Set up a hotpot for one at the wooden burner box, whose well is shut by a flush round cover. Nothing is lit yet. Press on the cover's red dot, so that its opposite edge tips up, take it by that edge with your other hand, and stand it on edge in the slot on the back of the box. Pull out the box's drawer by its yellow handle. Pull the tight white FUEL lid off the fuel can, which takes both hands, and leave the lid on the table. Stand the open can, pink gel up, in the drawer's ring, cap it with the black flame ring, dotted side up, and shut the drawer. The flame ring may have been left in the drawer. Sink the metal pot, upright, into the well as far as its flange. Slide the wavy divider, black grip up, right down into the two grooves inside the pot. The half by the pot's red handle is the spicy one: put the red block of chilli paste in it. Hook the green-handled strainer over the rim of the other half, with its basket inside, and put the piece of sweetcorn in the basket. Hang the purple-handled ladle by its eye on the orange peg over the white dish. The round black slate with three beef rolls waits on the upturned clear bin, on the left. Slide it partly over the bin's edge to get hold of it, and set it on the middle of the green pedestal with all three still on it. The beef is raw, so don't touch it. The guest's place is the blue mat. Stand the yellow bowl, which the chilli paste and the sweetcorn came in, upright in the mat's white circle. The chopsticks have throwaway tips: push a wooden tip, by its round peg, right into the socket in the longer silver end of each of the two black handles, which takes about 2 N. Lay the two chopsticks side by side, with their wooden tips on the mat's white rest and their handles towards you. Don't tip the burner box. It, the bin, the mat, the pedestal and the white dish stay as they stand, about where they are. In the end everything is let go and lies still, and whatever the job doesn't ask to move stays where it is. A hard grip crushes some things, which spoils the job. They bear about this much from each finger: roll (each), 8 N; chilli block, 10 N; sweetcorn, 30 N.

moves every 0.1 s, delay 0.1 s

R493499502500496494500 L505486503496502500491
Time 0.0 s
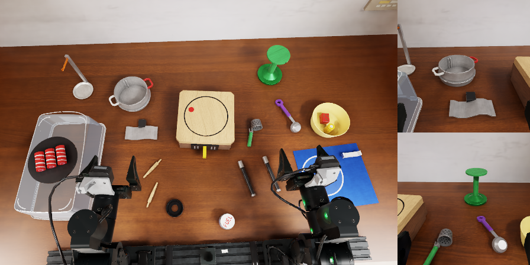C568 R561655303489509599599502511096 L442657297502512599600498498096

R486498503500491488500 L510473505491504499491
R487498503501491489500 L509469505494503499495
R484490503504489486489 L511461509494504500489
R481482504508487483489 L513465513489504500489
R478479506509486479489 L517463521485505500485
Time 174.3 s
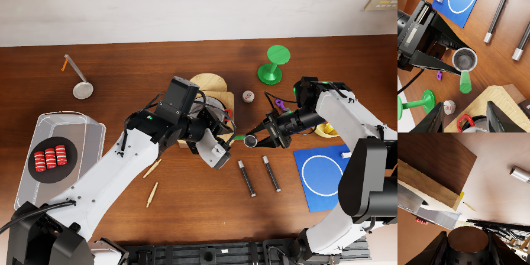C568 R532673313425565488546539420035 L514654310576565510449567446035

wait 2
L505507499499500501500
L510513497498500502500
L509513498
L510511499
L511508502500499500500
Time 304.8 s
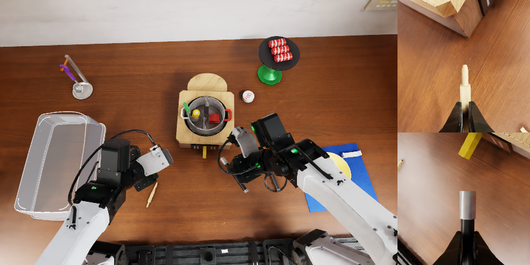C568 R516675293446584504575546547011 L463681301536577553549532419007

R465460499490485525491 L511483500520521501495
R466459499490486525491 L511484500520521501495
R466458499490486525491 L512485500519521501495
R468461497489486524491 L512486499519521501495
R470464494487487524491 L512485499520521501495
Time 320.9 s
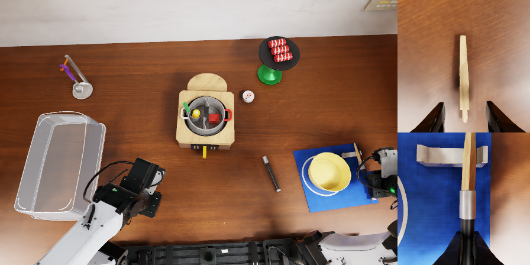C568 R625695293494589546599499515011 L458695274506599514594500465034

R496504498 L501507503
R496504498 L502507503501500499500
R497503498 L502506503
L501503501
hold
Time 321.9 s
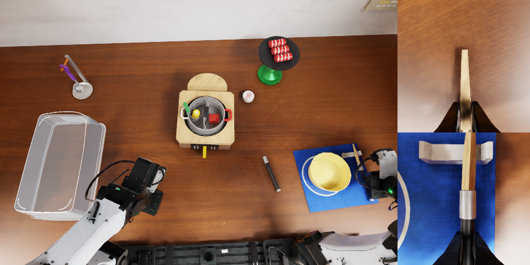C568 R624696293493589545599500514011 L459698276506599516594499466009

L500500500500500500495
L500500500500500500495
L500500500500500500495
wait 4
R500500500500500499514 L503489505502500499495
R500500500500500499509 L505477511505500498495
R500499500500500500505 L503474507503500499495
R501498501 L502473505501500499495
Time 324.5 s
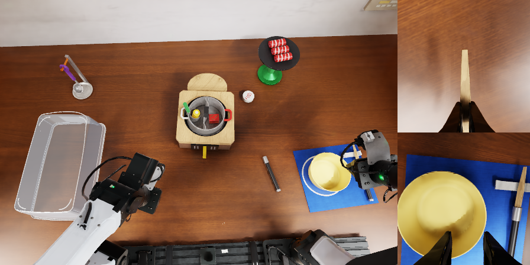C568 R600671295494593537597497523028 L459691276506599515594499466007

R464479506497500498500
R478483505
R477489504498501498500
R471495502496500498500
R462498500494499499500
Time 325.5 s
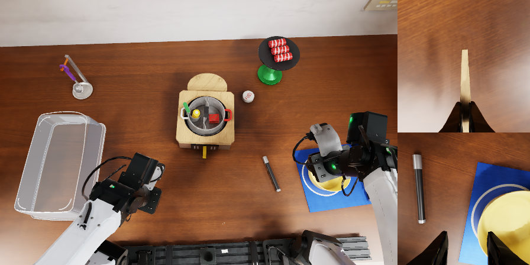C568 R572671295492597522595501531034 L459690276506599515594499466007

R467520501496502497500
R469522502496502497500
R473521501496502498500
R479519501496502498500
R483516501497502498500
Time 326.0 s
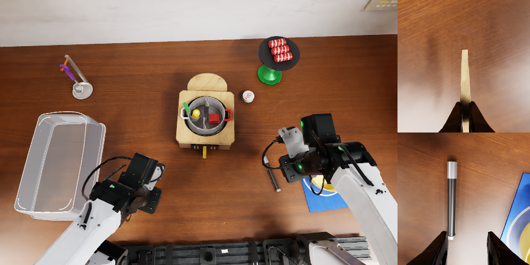C568 R558679295492598517594501534034 L459690276506599515594499466007

R486513500498501498500
R491508499
R495508501
R497510502
R498511502
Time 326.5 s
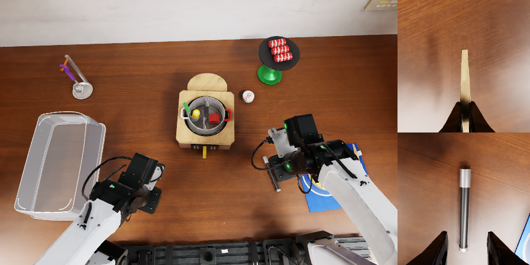C568 R554682296493598516594502533034 L459690276506599515594499466007

R498511501
R498510501500499499500
R497510501
R498508500
R498506499
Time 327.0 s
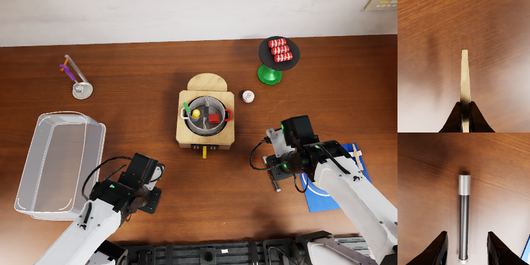C568 R553686297493598516595501532034 L459690276506599515594499466007

R498503499
R498502499
R498502499
R498502499
R499502500
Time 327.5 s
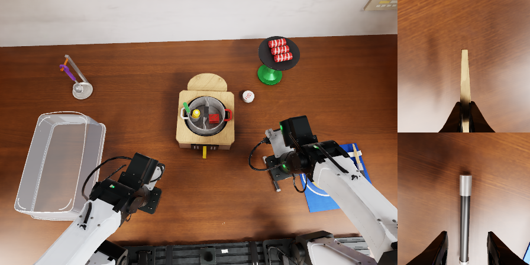C568 R553687297493598516595501532034 L459690276506599515594499466007

hold
hold
hold
hold
R500508497498501500500
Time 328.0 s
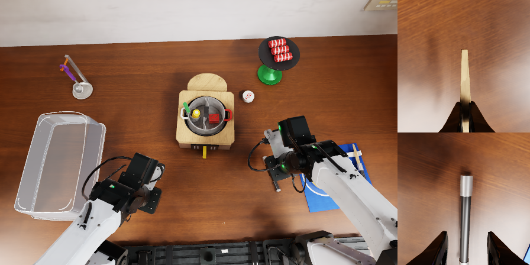C568 R553688297494599516594501533034 L459690276506599515594499466007

R500515494496501499500
R501514494496501499500
R500512499
R499511504501501500500
R499512504
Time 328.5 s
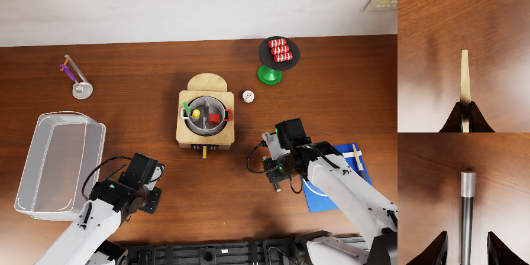C568 R553692297495599513595501532034 L459690276506599515594499466007

R500508500
R500506501500501500500
R499506503
R499507504501501501500
R499508503
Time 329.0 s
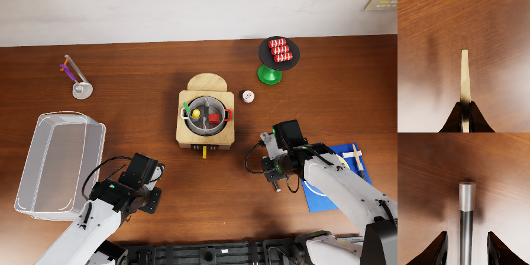C568 R552696298495599515595500532034 L459690276506599515594499466007

R499508503501500501500
R499506501
R500503500
hold
hold
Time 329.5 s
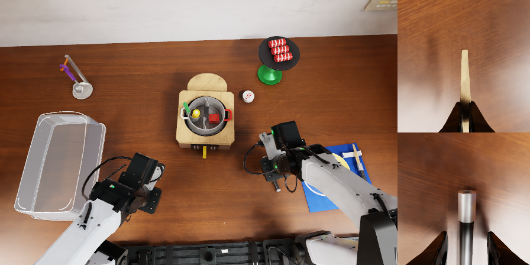C568 R552698299494599516595500531034 L459690276506599515594499466007

hold
R500500500500500500466
R499500500500500500466
R500500500500500500489
R500499500500500500491
R499499500500500500491
R499499501500500500491
R499499501
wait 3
R496486507502500502491 L504497504502496494495
R492472512505499505491 L507494508503492489495
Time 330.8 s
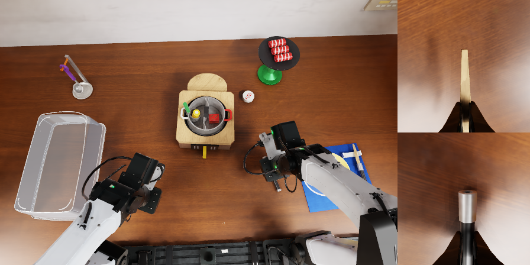C568 R552698299494599516595500531011 L459690276506599515594499466007

R490468517506499505491 L508493509504491488495
R479466512503497511491 L510493507503489485495
R470468500497494517491 L512495505501487482495
R463472491492492521491 L513494505501485480495
R459473489491491524491 L514494504500484478495
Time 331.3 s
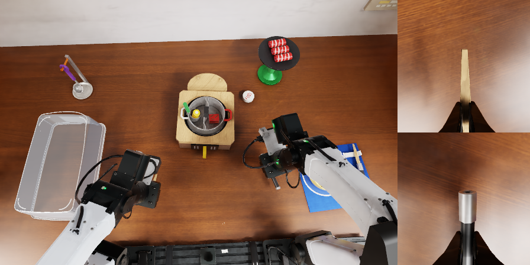C568 R548691298487599511594509533011 L461687281518596522597487478007

R456474490492490526491 L515494503500483478495
R455477490491490526491 L515495502499483477495
R454478489490489527491 L515496502499483477495
R454477489490490527491 L515496502499483477495
R454476489490490528491 L515496501498483477495
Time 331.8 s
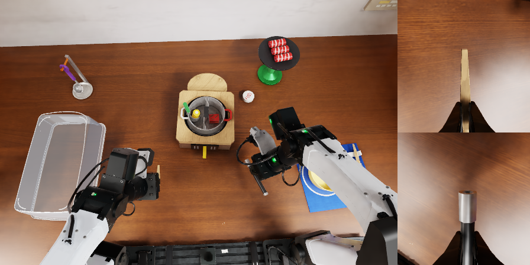C568 R534685293461592493585539537011 L466683286536587534593463496007

R454474489490490528491 L514496501497483477495
R455474489490490528491 L514497501497484477495
R456473490491490528491 L515498500497484477495
R456472490491491529491 L514498501496484478495
R456471490490492529491 L512499501496483478495
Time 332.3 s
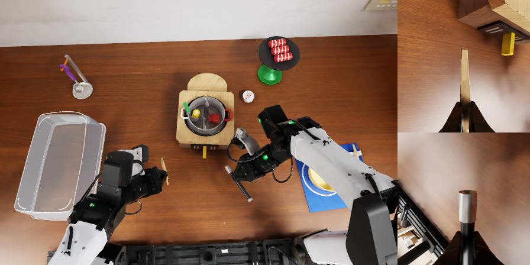C568 R521680287442577475569564536011 L471679290549575545580441510007

R456470490490492529491 L511500502496482479495
R457470491490492529491 L511501502496482480495
R460473490491493528491 L510504503495482480495
R462476490491493527491 L508507504495481481495
R473479495495496521491 L509505502496481481495
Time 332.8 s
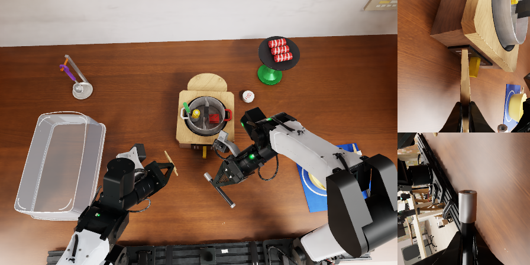C568 R505674281426551455542586528011 L477674295557556561556420522007

R483482501498498516491 L509504502496480482495
R491483505501500511491 L503507500495484488495
R493487505501500509491 L500507498496488492495
R494489504501501507491 L500505496498492495495
R495490504501501507491 L502501495500495496495
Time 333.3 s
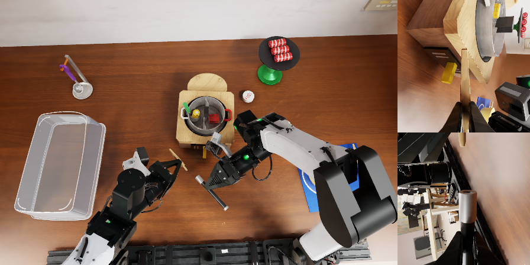C568 R500672279423540451532591526011 L483671297556545570535411529007

R496492503501500505491 L501500496501496497495
R497494503502500504491 L501500496502497498495
R499497502 L501502496502497498495
L502502495502498498495
L501502495
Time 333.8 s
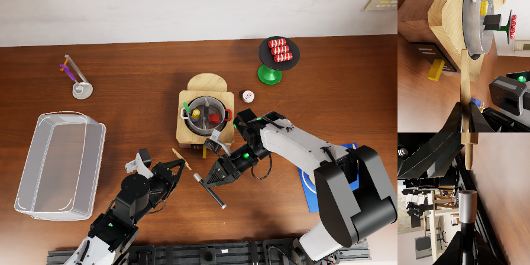C568 R499669280420537452526593527011 L485668296556540572531409526007

L499504496
L498505497
L497507497
L498507497
L498507497
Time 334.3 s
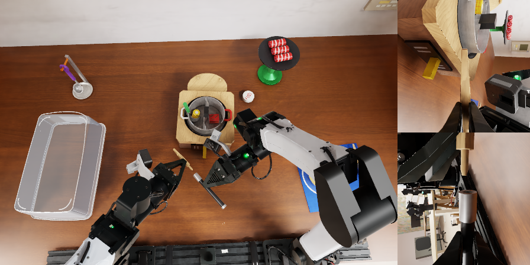C568 R499669280420536452526593527011 L486667296556538573529408526007

L498507497
L498506497
L498504497
L499501499
hold
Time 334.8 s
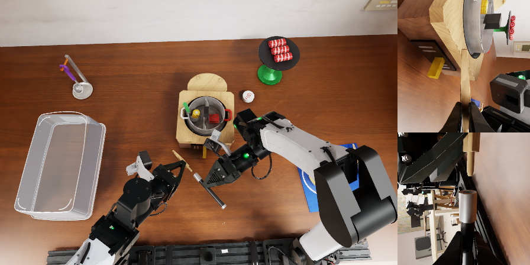C568 R499669280420536452526593527011 L485669295555539573530408527007

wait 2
L501500499
L503499498501500500495
L504498497
L503498497501500501495
L501498499
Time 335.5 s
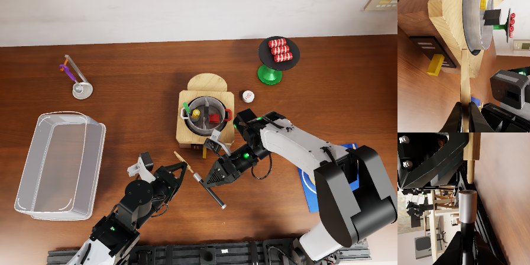C568 R499669280420536452526593527011 L487668294556539573530408526007

hold
hold
hold
hold
hold
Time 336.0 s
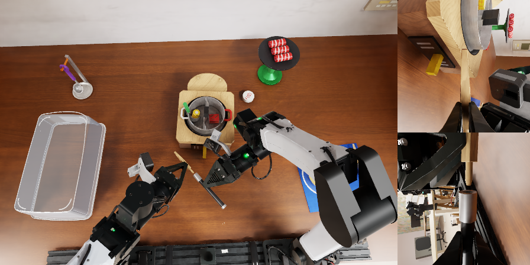C568 R499669280420537452526593527011 L487668294555539574530408525007

hold
L501498500
L501497501
L501497501
L500497501
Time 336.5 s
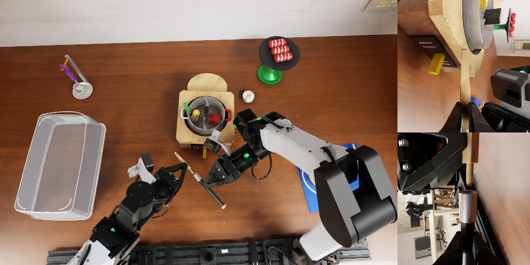C568 R499669280421537452526593527011 L487669294555539573531408526007

L500497501
L501497501
L501497501
L501498501
L501497502
L501496502
L501496502
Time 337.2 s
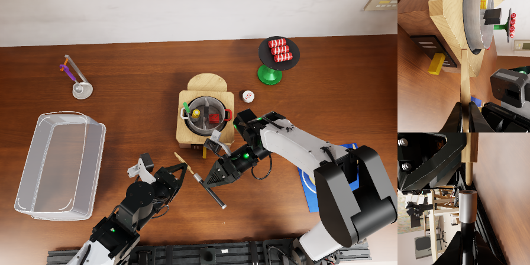C568 R499669280421537452527593527011 L487668294555539573531408526007

L501497501
hold
hold
L500500501
L500501501
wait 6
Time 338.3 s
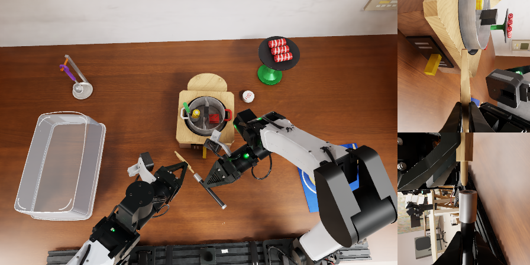C568 R499669280421537452527593527011 L487667294556538574530408525007

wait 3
L503501497500502500495
L505501496
L505501495500503500495
L506502494500503500495
L507502493500504501495
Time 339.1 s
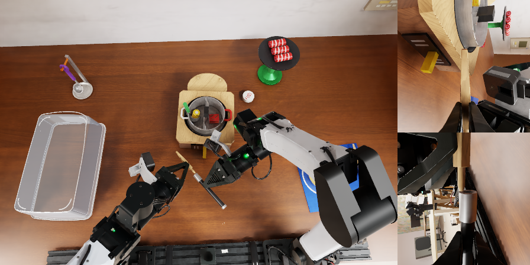C568 R499669280421537452527593527011 L488667294557537573530408524007

L506503494499503501495
L507504493499504501495
L507504492499504501495
R499498501 L506503493499504501495
L506503493499504501495
